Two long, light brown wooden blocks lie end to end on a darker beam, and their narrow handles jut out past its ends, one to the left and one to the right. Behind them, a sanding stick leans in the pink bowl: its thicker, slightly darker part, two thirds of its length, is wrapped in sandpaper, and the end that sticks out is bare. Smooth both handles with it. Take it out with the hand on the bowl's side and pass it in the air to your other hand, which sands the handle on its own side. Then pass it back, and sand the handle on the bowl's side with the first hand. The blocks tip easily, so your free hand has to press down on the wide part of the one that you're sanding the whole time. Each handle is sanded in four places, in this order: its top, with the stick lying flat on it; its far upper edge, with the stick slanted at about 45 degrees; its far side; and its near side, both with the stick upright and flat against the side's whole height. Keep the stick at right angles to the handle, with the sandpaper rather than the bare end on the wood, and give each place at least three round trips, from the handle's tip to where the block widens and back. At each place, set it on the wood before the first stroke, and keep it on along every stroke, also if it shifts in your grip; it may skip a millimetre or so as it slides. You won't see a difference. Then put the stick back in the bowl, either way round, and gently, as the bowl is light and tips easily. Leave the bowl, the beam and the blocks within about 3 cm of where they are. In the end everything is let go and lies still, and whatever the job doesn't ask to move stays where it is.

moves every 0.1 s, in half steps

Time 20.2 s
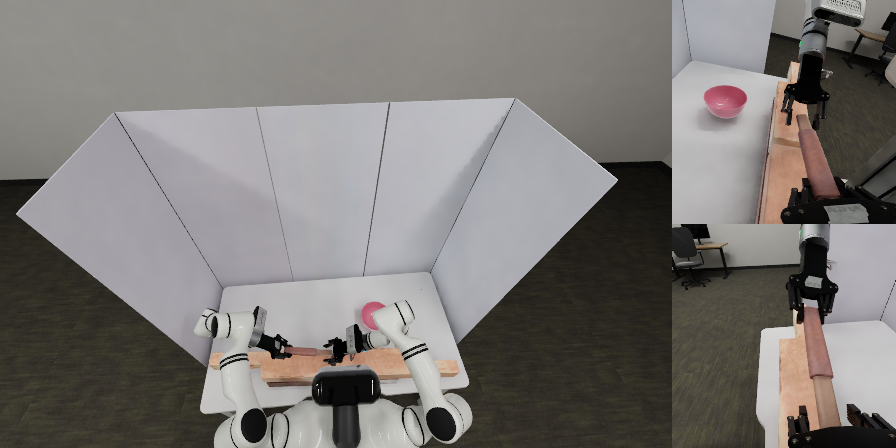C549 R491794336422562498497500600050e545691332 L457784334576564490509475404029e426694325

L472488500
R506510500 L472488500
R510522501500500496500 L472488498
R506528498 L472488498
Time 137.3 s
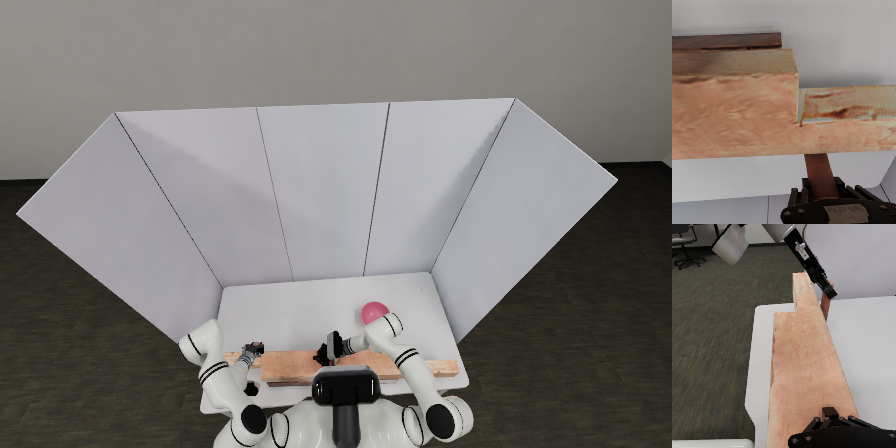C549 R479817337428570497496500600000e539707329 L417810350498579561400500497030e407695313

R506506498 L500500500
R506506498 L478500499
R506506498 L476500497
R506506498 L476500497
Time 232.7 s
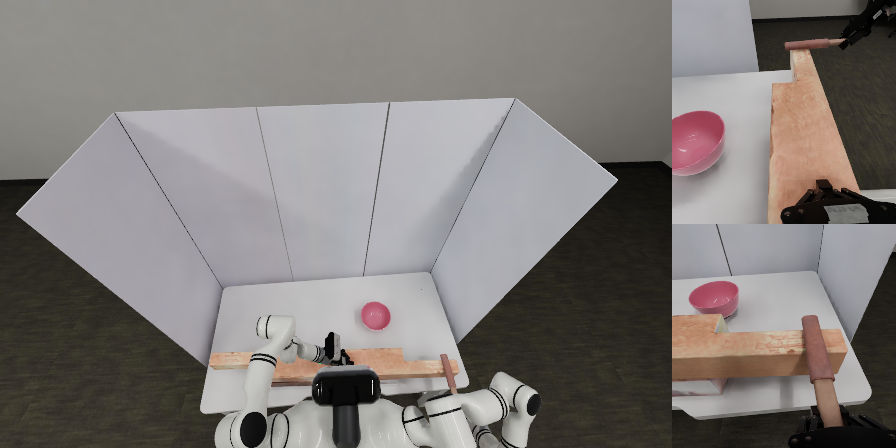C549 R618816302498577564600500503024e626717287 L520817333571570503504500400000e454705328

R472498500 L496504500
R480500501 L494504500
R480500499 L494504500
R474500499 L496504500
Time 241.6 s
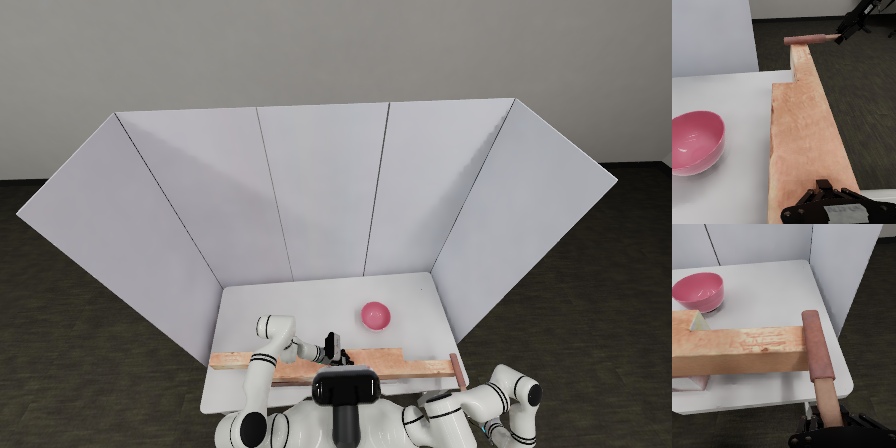C549 R629816302498582558600501503024e626712292 L520817333571570503504500400000e454705328

R500476500 L496504500
R500480506498498498490 L496504500
R500480508492498500490 L494504500
R497474510486500501490 L494504500
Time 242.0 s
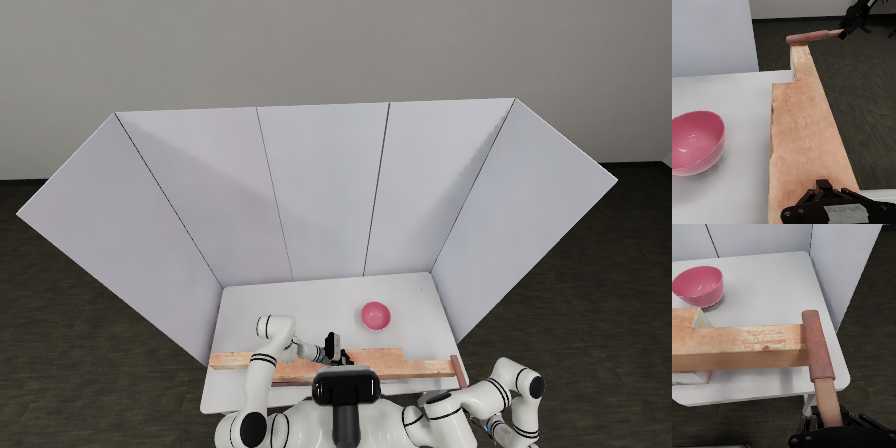C549 R629812301498585552600501503024e626705295 L520817333571570503504500400000e454705328

R501468520486500499490 L496504500
R499476518490498497490 L496504500
R499476520490498499490 L494504500
R497474516484500501490 L494504500
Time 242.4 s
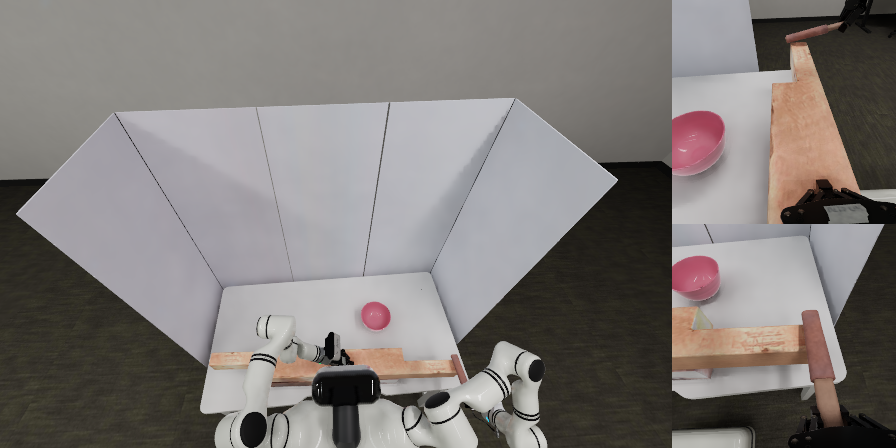C549 R629807301499591542600500502024e623694303 L520817333571570503504500400000e454705328

R497470526484498499490 L496504500
R494474528486498499490 L496504500
R494474528486498499490 L494504500
R495474526482496499490 L494504500
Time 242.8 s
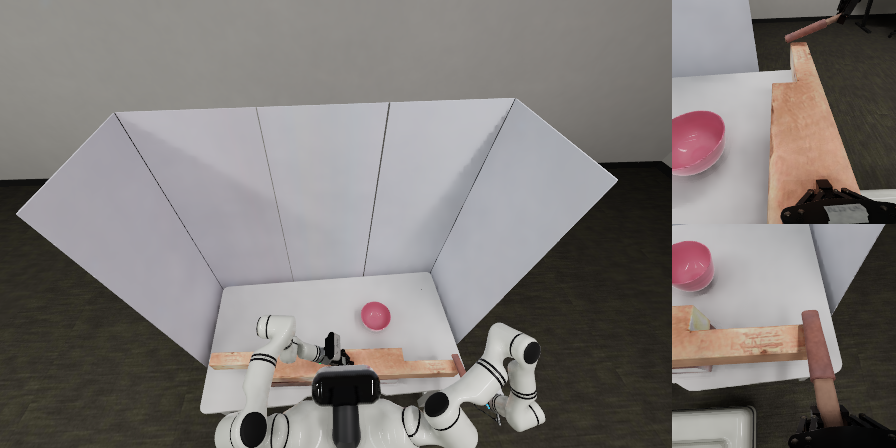C549 R629802303500596528600500501024e616682310 L520817333571570503504500400000e454705328

R492472530482496499490 L496504500
R490480530490494499490 L496504500
R490482530488494501490 L494504500
R495480522482498501490 L494504500
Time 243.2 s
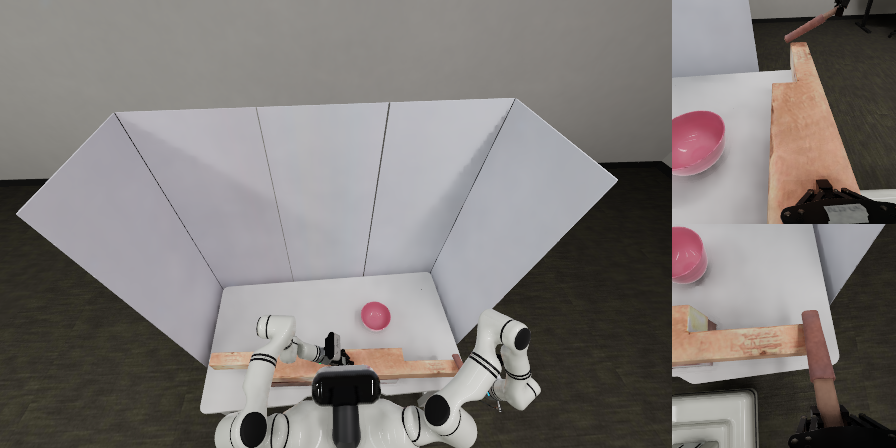C549 R630798306500599516600500500024e608674315 L520817333571570503504500400000e454705328

R492478534482492499490 L496504500
R488484527486492501490 L496504500
R490486528484492501490 L494504500
R493482522478494501490 L494504500
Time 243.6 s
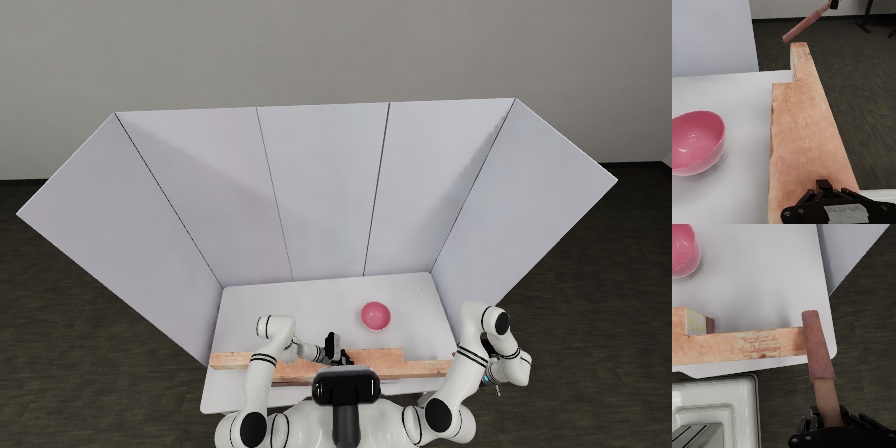C549 R630794309501600505600499499024e598672322 L520817333571570503504500400000e454705328

R488484527480490501490 L496504500
R487488523478492501490 L496504500
R491488520474494501490 L494504500
R491494514482492501490 L494504500
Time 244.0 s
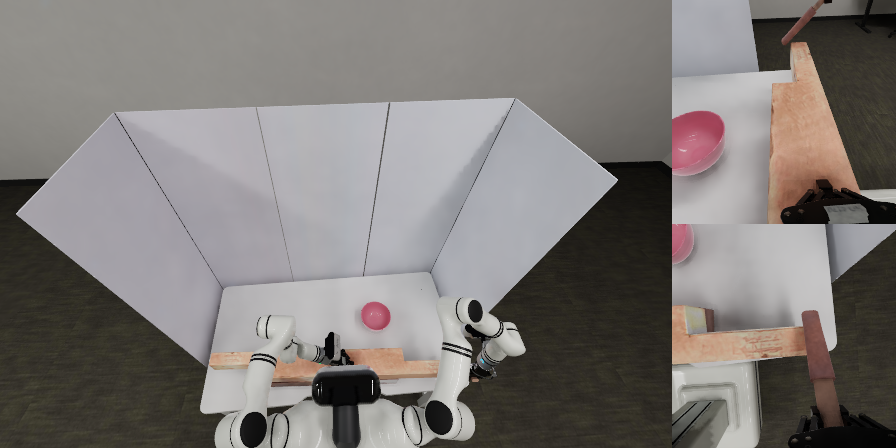C549 R629791313501599488600499500024e586677330 L520817333571570503504500400000e454705328

R492500506490494501490 L496504500
R496504496 L496504500
R498506494 L494504500
R496506494 L494504500
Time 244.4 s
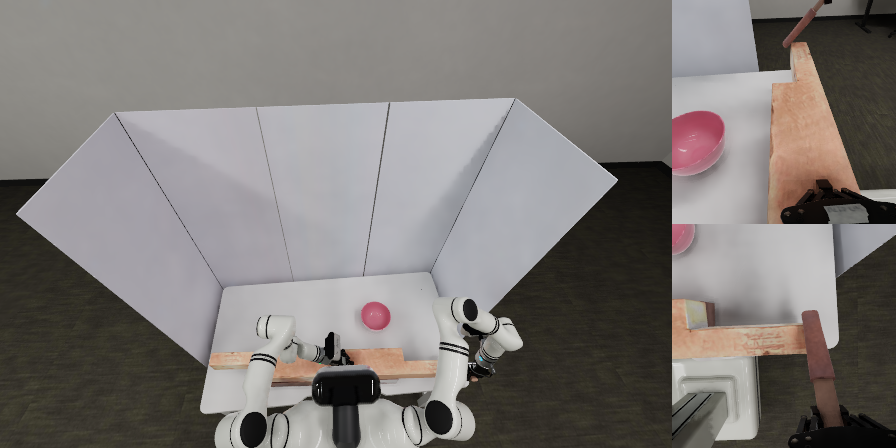C549 R629791314501599484600500503024e584680331 L520817333571570503504500400000e454705328

R496504496 L496504500
R496502500 L496504500
L494504500
R486500499 L494504500
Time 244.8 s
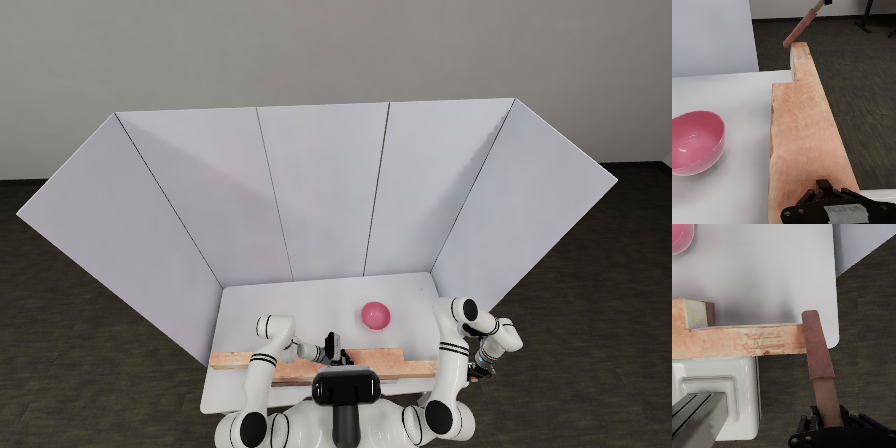C549 R629791313501599484600500503024e584680331 L520817333571570503504500400000e454705328

R474500499 L496504500
R466500500 L496504500
R466500500498498500490 L494504500
R468500500 L494504500
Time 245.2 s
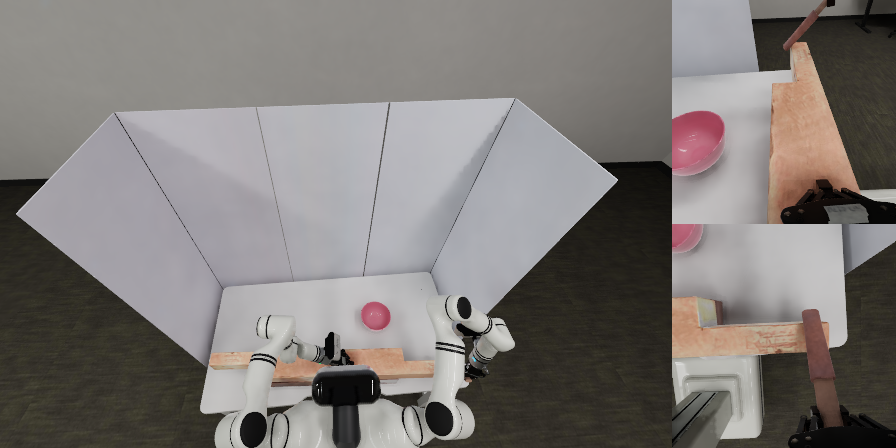C549 R622791313501599483600500503024e579678332 L520817333571570503504500400000e454705328

R468502500 L496504500
R470500502 L496504500
R476500503 L494504500
R476500503 L494504500
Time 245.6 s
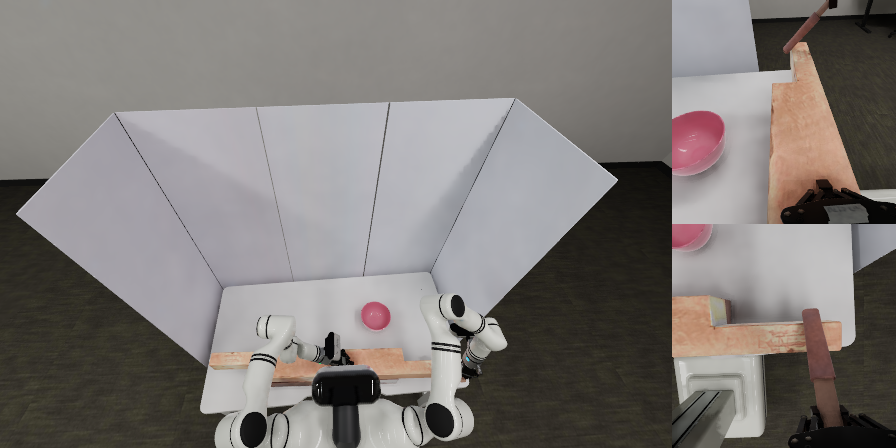C549 R617791313501599483600499503024e575677332 L520817333571570503504500400000e454705328

R470500500 L496504500
R466502500 L496504500
R468502502 L494504500
R468500502498500500490 L494504500
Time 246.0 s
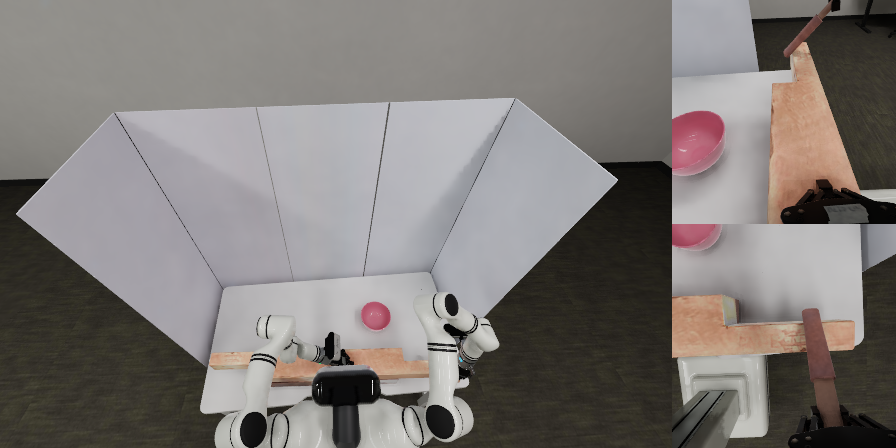C549 R612792313501598483600499502024e570676332 L520817333571570503504500400000e454705328

R468500500 L496504500
R468500500 L496504500
R468500500 L494504500
R478500501 L494504500
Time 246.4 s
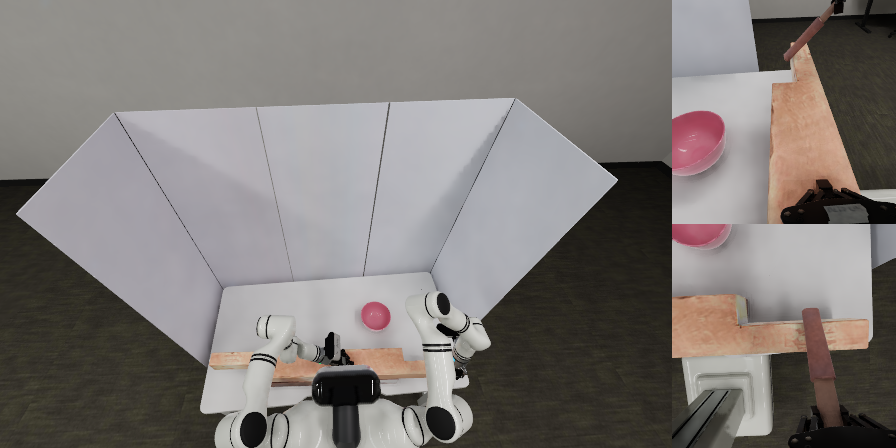C549 R606792312501598482600499502024e565676332 L520817333571570503504500400000e454705328

R478500501 L496504500
R474500501 L496504500
R468500500 L494504500
R470500500 L494504500
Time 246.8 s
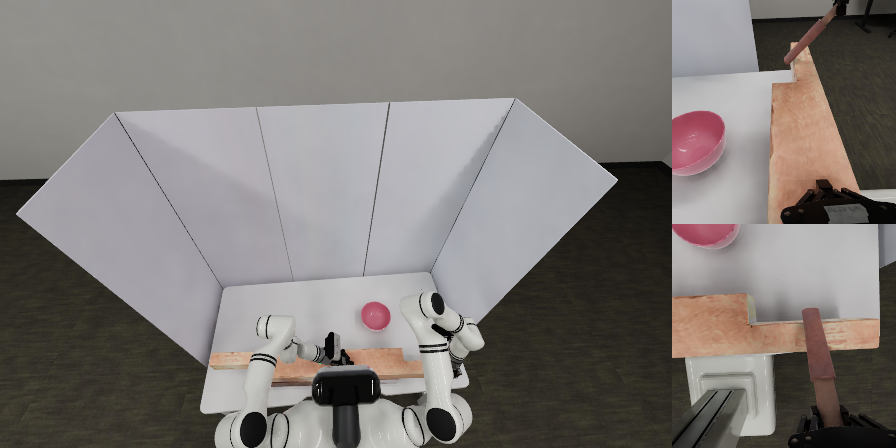C549 R601792312501598482600500502024e560675331 L520817333571570503504500400000e454705328

R468500500 L496504500
R468500500 L496504500
R470500500 L494504500
R470500498 L494504500
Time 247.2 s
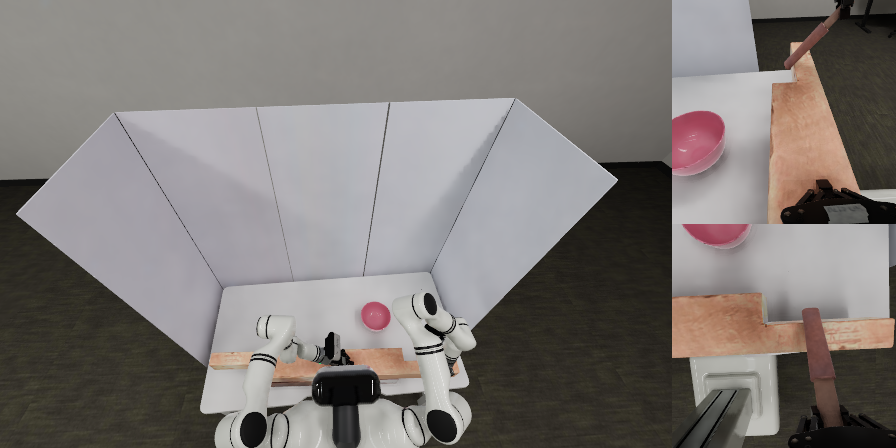C549 R595792312501598482600500502024e555674330 L520817333571570503504500400000e454705328

R480500499 L496504500
R478500501 L496504500
R474500501 L494504500
R468500500 L494504500
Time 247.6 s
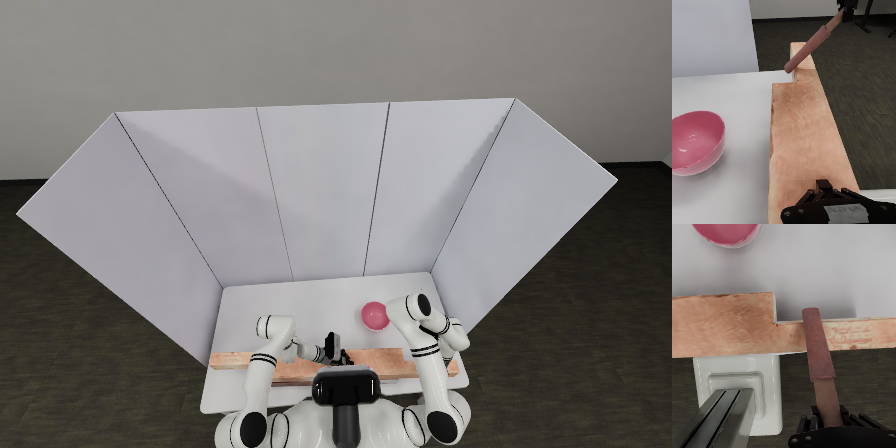C549 R590792312501598482600500502024e551674329 L520817333571570503504500400000e454705328

R470500498 L496504500
R470500498 L496504500
R470498500 L494504500
R470498500 L494504500
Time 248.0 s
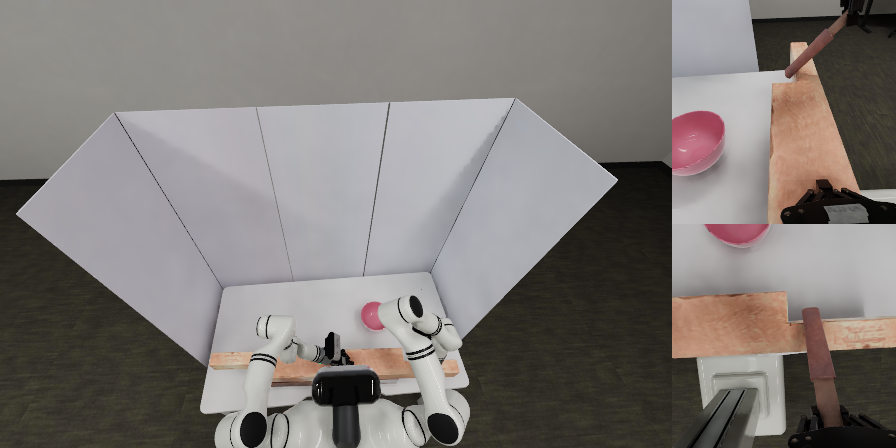C549 R584792312501598482600499502024e545673327 L520817333571570503504500400000e454705328

R468500498 L496504500
R478500499 L496504500
R504500500 L494504500
R522502499498498500490 L494504500
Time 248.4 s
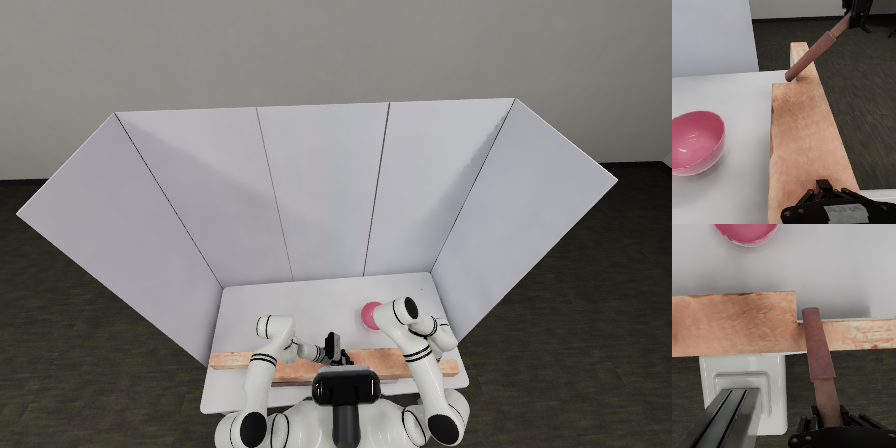C549 R582792312501598482600499503024e543673326 L520817333571570503504500400000e454705328

R516502499 L496504500
R516500499 L496504500
R524500497 L494504500
R528500498 L494504500
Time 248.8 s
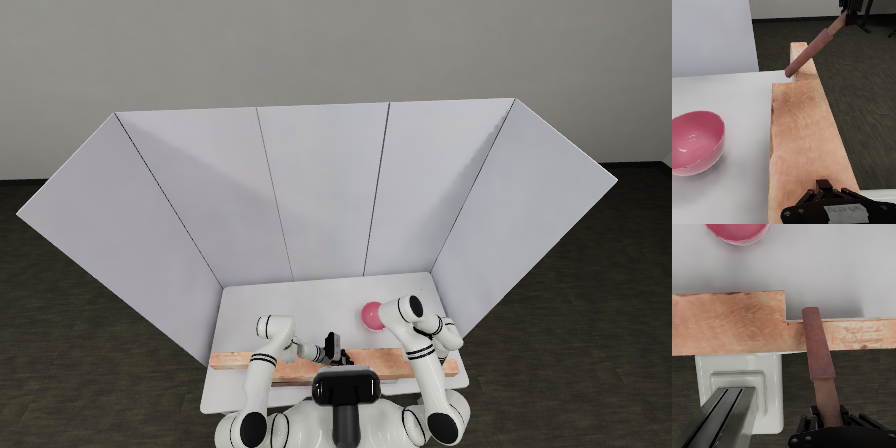C549 R586792312501598481600499504024e546674328 L520817333571570503504500400000e454705328

R526500499 L496504500
R526500499 L496504500
R528500500 L494504500
R528502500 L494504500
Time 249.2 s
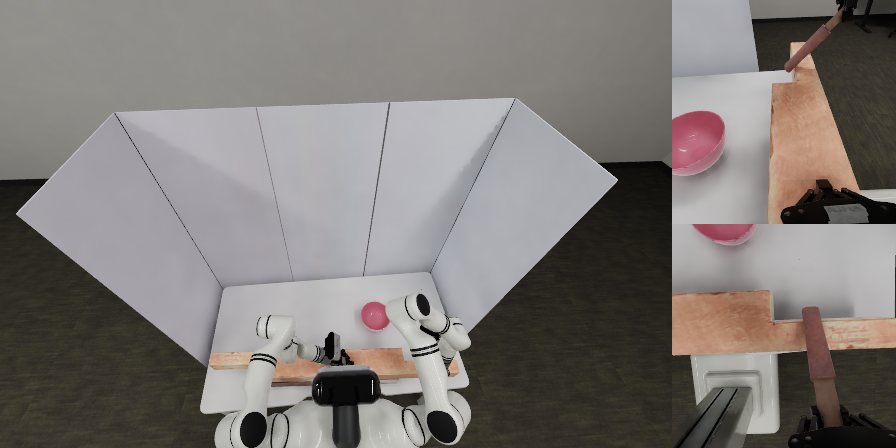C549 R593792312501598481600499504024e552675330 L520817333571570503504500400000e454705328

R520502499 L496504500
R520500499 L496504500
R526500499 L494504500
R530500500 L494504500
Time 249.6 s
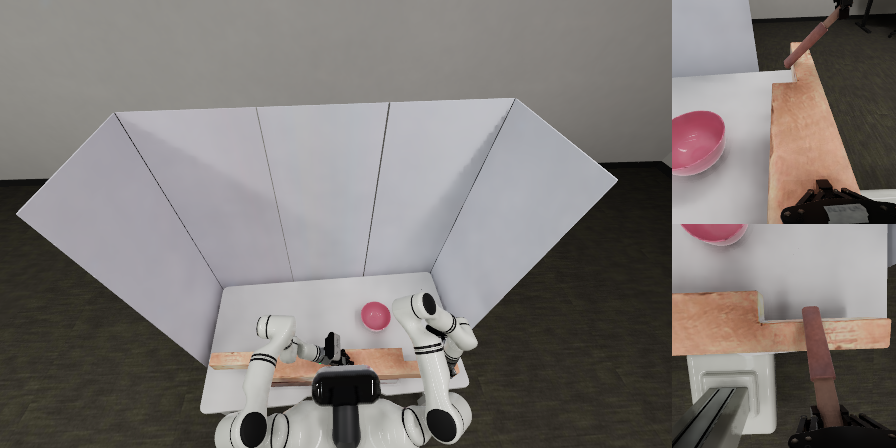C549 R598792312501598481600499504024e557676331 L520817333571570503504500400000e454705328

R528500500 L496504500
R528500500 L496504500
R526500499 L494504500
R528500500498500502490 L494504500
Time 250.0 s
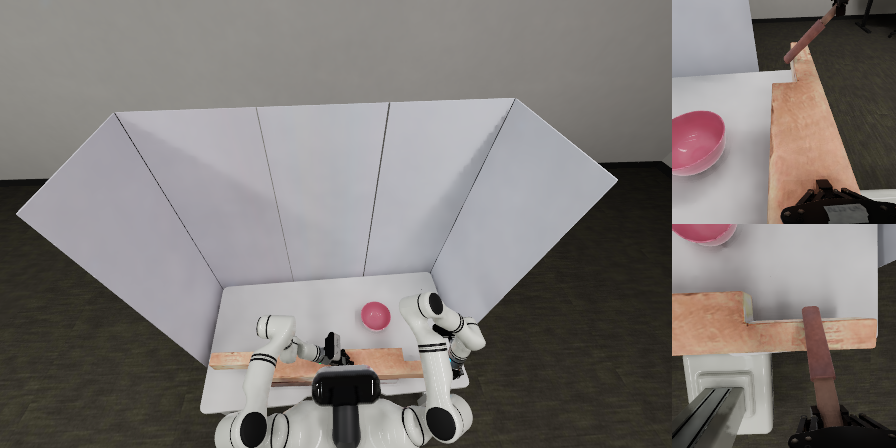C549 R604792312501598481600500504024e562678333 L520817333571570503504500400000e454705328

R522500499 L496504500
R522500499 L496504500
R524500499 L494504500
R530500500 L494504500
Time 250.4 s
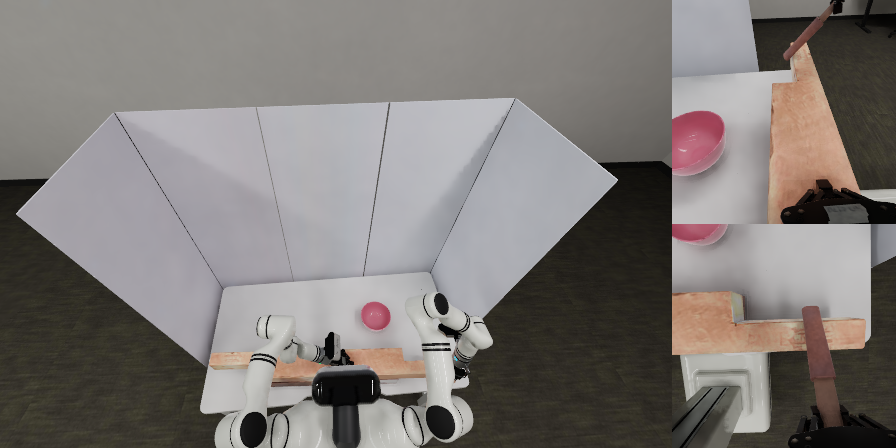C549 R609792312501598481600500504024e566679333 L520817333571570503504500400000e454705328

R528500500 L496504500
R528500498 L496504500
R528500498 L494504500
R528500500 L494504500
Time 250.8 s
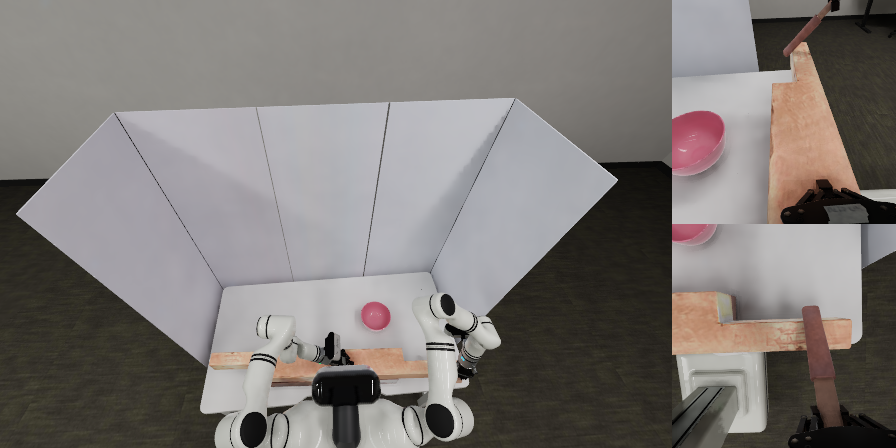C549 R615792312501598481600500504024e571681334 L520817333571570503504500400000e454705328

R522500499 L496504500
R522500499 L496504500
R526500499 L494504500
R530500500 L494504500
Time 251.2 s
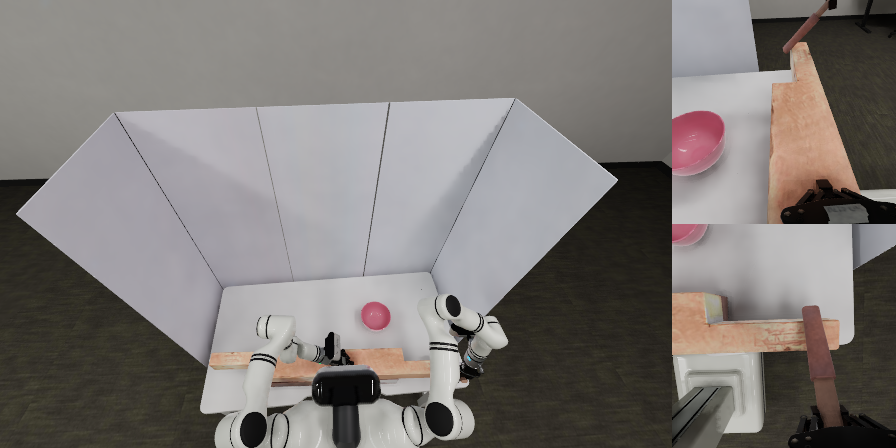C549 R620792313501598481600500504024e575682334 L520817333571570503504500400000e454705328

R528500498 L496504500
R528500498 L496504500
R528500498 L494504500
R530500500498502500490 L496504500
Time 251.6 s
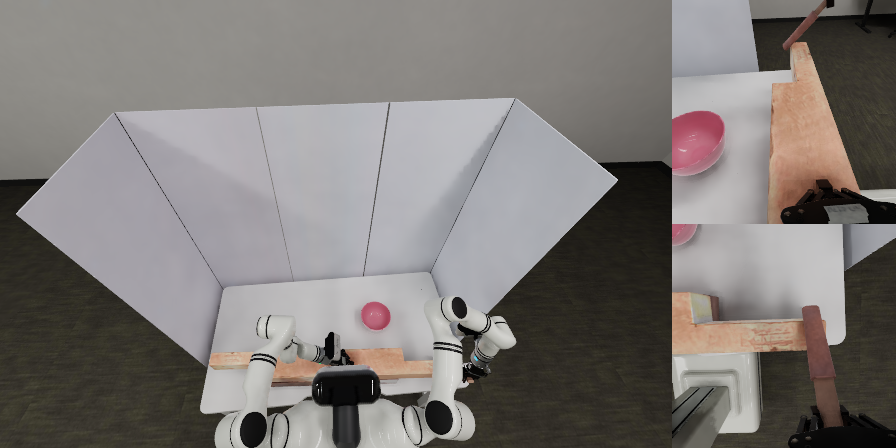C549 R626792313501598480600500503024e580684333 L520817333571570503504500400000e454705328

R524500499 L496504500
R498500498 L494504500
R476498497 L494504500
R468498498 L496504500
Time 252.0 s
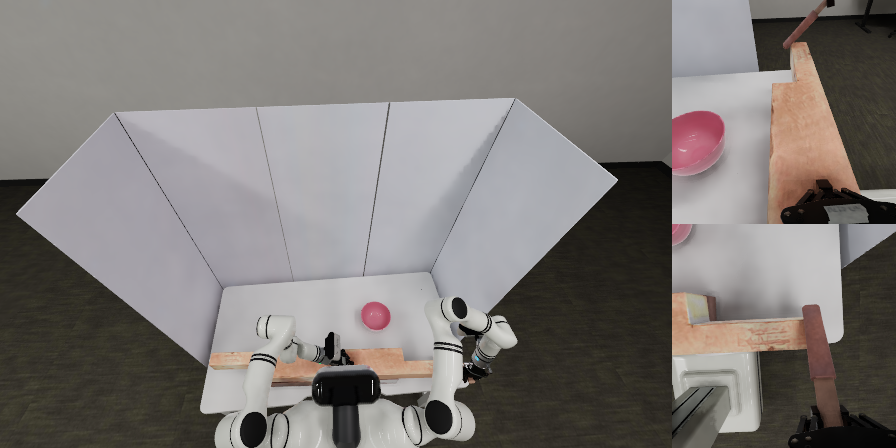C549 R626792312501598480600500502024e580685333 L520817333571570503504500400000e454705328

R468500500498498500490 L496504500
R470500502 L494504500
R468500502 L494504500
R468500500498500500490 L496504500
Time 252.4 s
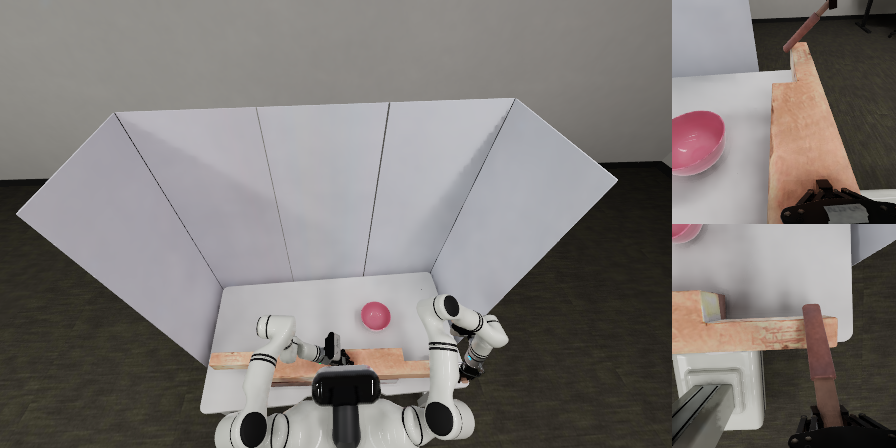C549 R619792312501598479600500503024e574684334 L520817333571570503504500400000e454705328

R476500501 L496504500
R476500501 L494504500
R472500500 L494504500
R468500502 L496504500
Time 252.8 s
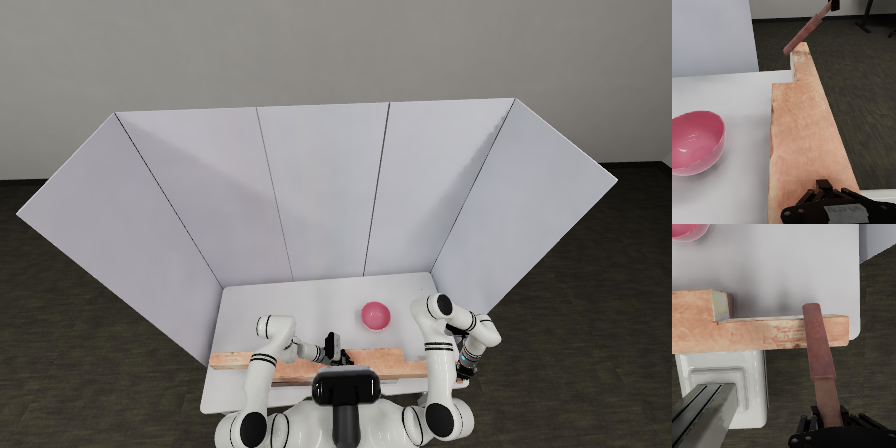C549 R615792312501598478600499502024e569683334 L520817333571570503504500400000e454705328

R468500502 L496504500
R468500500 L494504500
R468500500 L494504500
R468500502 L496504500
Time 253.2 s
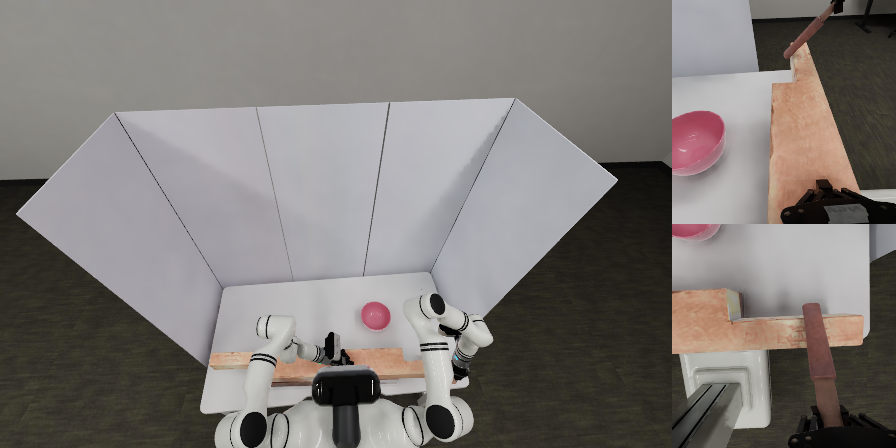C549 R608792312501598478600500502024e564682334 L520817333571570503504500400000e454705328

R468500502 L496504500
R478500501 L494504500
R480500501 L494504500
R474500501 L496504500
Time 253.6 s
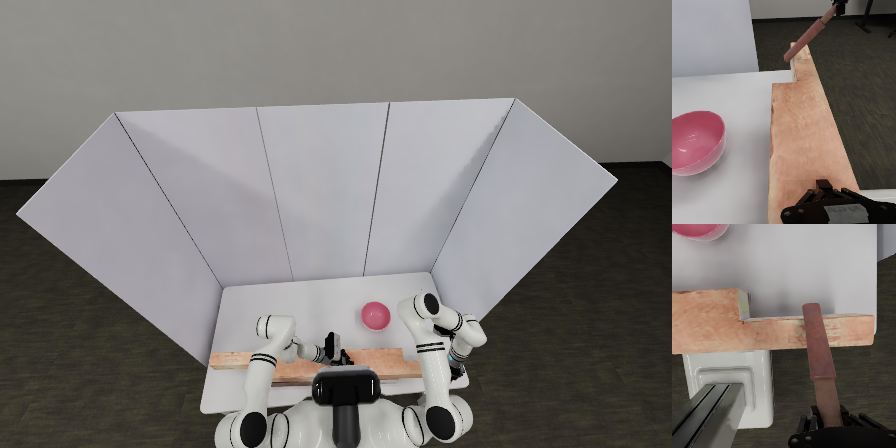C549 R604792312501598478600499502024e559681333 L520817333571570503504500400000e454705328

R468500500 L496504500
R468500500 L494504500
R470500500 L494504500
R470500500 L496504500
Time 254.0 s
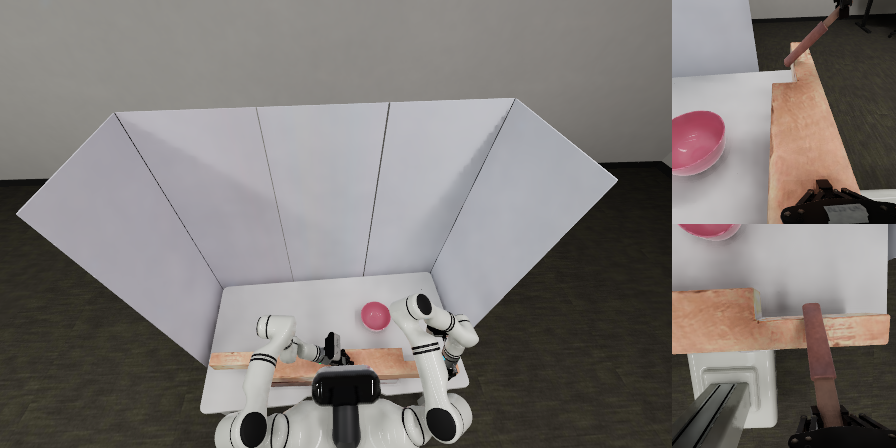C549 R598792311501598478600500502024e554681332 L520817333571570503504500400000e454705328

R470500500 L496504500
R470500500 L494504500
R480500501 L494504500
R480500499 L496504500
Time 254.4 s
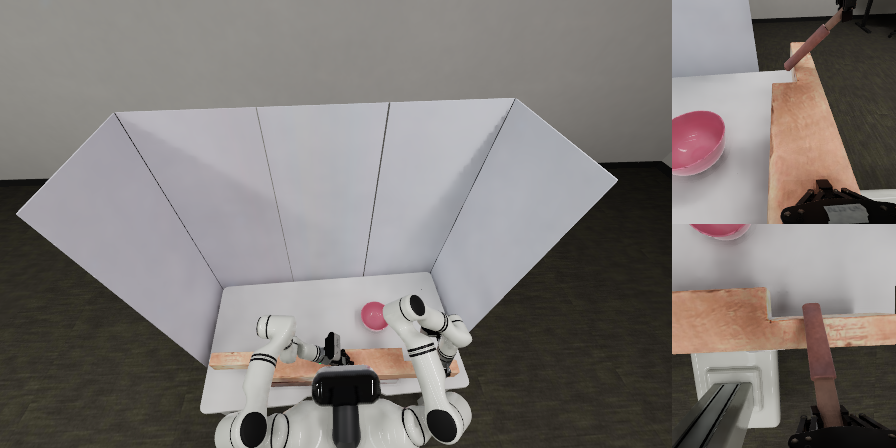C549 R593792311501598478600500503024e549680331 L520817333571570503504500400000e454705328

R478500499 L496504500
R476500501 L494504500
R480500501 L494504500
R482500499e488492493 L496504500
